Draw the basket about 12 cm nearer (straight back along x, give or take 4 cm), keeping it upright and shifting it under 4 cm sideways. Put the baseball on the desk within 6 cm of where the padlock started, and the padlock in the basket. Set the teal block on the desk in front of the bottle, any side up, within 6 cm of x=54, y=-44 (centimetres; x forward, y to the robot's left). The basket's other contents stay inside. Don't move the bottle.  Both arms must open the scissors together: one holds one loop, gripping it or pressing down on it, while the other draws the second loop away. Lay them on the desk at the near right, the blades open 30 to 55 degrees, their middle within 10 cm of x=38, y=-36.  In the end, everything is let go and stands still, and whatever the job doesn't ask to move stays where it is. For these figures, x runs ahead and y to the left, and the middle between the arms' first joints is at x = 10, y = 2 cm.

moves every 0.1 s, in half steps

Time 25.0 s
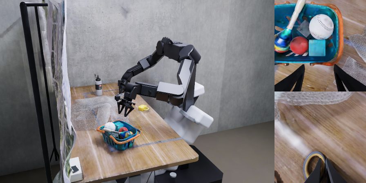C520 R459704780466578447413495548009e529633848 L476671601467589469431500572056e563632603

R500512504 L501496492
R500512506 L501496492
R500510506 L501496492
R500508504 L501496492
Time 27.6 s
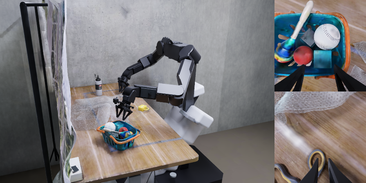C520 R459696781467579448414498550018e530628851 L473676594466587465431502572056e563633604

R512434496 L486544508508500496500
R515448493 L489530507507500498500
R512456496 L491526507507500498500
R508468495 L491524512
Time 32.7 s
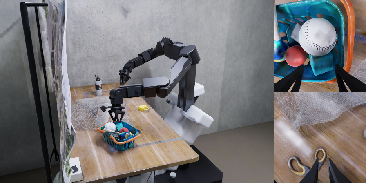C520 R463681782467578447413497549018e531616856 L468681595503597474442523578061e542620610

L501500496
L501498496
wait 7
L500510496507494511507
L498518493511488521507
L507526498515490518505
L509530505511496510500
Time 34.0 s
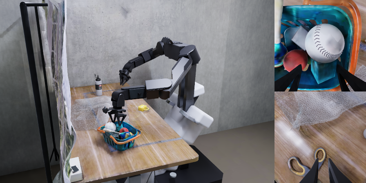C520 R463681782467578447413497549018e531616856 L468684591494597478434512574067e545623609

L497514514506500507500e503498497
L492508516e494488500
L496508505
L492502504
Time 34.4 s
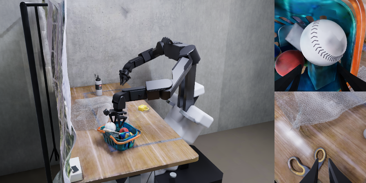C520 R463681782467578447413497549018e531616856 L468687592491598480434509575068e546623609

L494506504
L494512504
L495514507
L497510509
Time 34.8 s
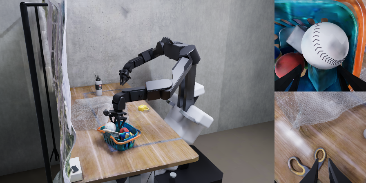C520 R463681782467578447413497549018e531616856 L468687591491597479434510575068e546623609

L496508511
L495506513
L495508513
L495506513
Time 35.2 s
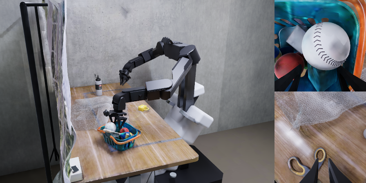C520 R463681782467578447413497549018e531616856 L468688591491598480434509574068e546623609

L493504512
L493504512
L496504511
L497502508
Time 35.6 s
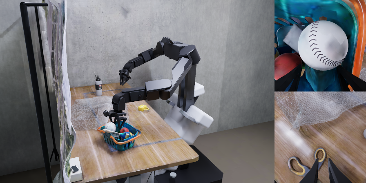C520 R463681782467578447413497549018e531616856 L467688592491598480434509574068e545623609

L498500506
L497498503
L497500503
hold
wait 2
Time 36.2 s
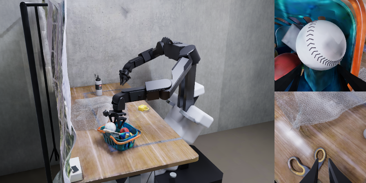C520 R463681782467578447413497549018e531616856 L467688592491598481434509575068e545623609

hold
hold
L500500500500500500460
L500500500500500500460
L502500501500500500460
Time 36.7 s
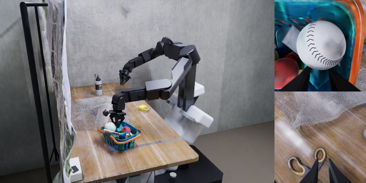C520 R463681782467578447413497549018e531616856 L467688592491598480434509575026e545623609

L503500499501500498465
L500498500500500500481
hold
hold
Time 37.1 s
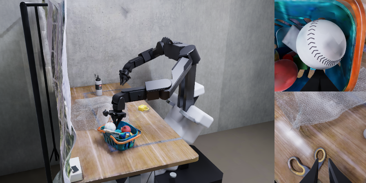C520 R463681782467578447413497549018e531616856 L467688592491598481434509575000e545623609

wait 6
L502480501499508502514
L502462505500516506512
L506444502498528512528
L512438490497532514519
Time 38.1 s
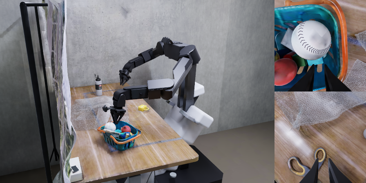C520 R463681782467578447413497549018e531616856 L466682595484597483446506584023e549622606

L513446483498532516522
L506456485498532516513
L503472480499534515518
L503484474499534515512
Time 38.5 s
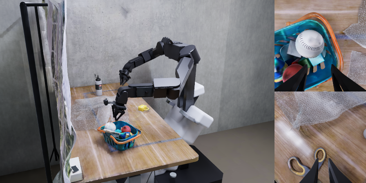C520 R463681782467578447413497549018e531616856 L465674594469594489471501596048e557618600

L507490462499530515518
L512494455500528513512
L518502456498510506507
L517502453499506504513
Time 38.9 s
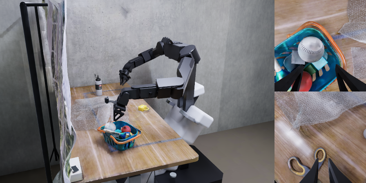C520 R463681782467578447413497549018e531616856 L464673592459591497491499600065e561616598

L508498467497516508512
L511498459498512506507
L515498454498514506512
L512494451497514508512
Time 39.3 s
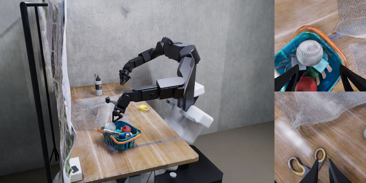C520 R463681782467578447413497549018e531616856 L464673591453588505508498600081e562616597

L510492450497514508507
L513496458497506503500
L515500459496496499500
L512500473496496499500
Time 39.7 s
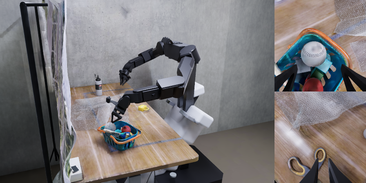C520 R463681782467578447413497549018e531616856 L464672588451587509514497599084e562614597

L512500474496496499500
L511498476
L511498476496496499500
L509498480
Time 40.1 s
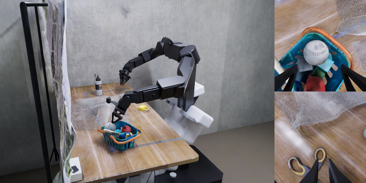C520 R463681782467578447413497549018e531616856 L465672586451587508513498599084e562614597

L507498488
L501500496
hold
hold
L490514498
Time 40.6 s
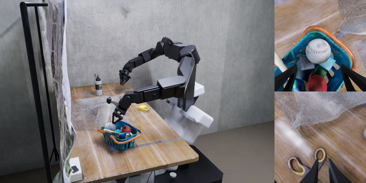C520 R463681782467578447413497549018e531616856 L465672584451587507512499599084e562614597

L480530497498502499500
L475538504
L465540526
L466534530504506501500
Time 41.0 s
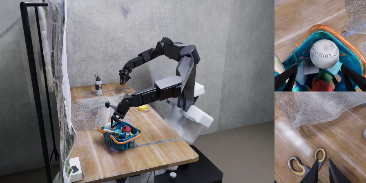C520 R463681782467578447413497549018e531616856 L463678582451587505512501599084e558614599

L471532521
L483520513
L484518515
L480518520
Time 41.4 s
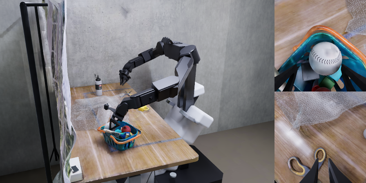C520 R463681782467578447413497549018e531616856 L461681581450587506512501599085e554615601

L477522523
L484520526
L485516522
L484516520
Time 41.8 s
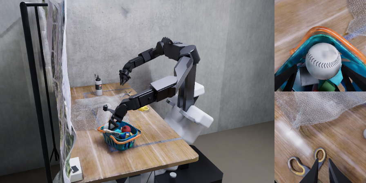C520 R463681782467578447413497549018e531616856 L459684582451587506512500599085e551616602

L482520521
L478520524
L481512523
L485504522
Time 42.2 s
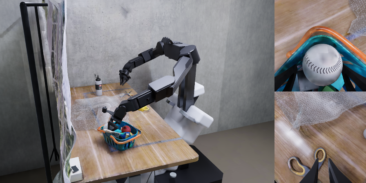C520 R463681782467578447413497549018e531616856 L458686582451587506512500599085e548616604

L488502521
L488502521
L488502521
L488502521
L488502521
L489502517
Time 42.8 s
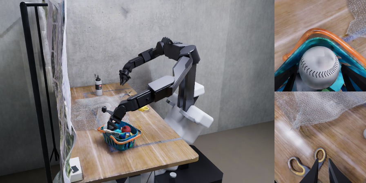C520 R463681782467578447413497549018e531616856 L457687584451587507513500599085e548616605

L495500509
hold
hold
hold
L496502499
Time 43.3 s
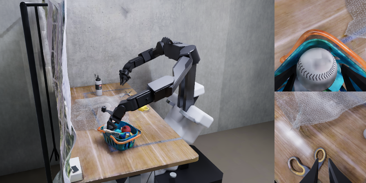C520 R463681782467578447413497549018e531616856 L457687585451587507514500599085e547616605

L491502495
R507492486497498501500 L494502493
R514484473493494502500 L498502493
R527476455487490501500 L505504493
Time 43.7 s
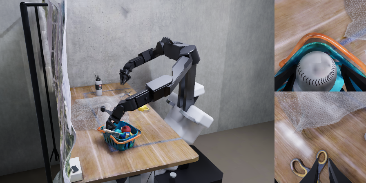C520 R464678779468576444412497547018e532616856 L455686585450586508514499599085e545616606

R532474448484490503500 L505504493
R537476439482488504500 L504502495
R537478439482488504500 L504502495
R539484435482488502508 L504502495499498497460
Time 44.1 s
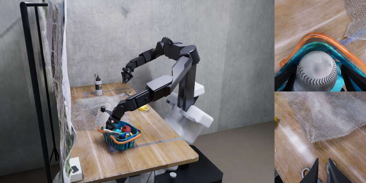C520 R470673768470569434409499540019e532618856 L455687585451587507514499599078e545616606

R539488435482488502508 L504502495499498497460
R537490433480488503513 L501480498500500500460
R537492433480488503509 L501460498500500500460
R541498434480488501513 L497434501501502503460
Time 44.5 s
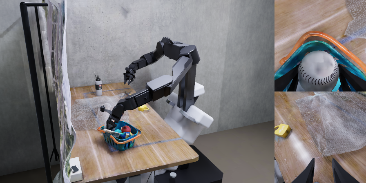C520 R476671757474559424406501533034e534625854 L456685585454589507514499599071e546615605

R539500435482488502510 L498410493
R527500455487492501505 L494420487499498508490
R525498454487492501509 L502426511504500508490
R529500449487490501509 L513432539510500502490
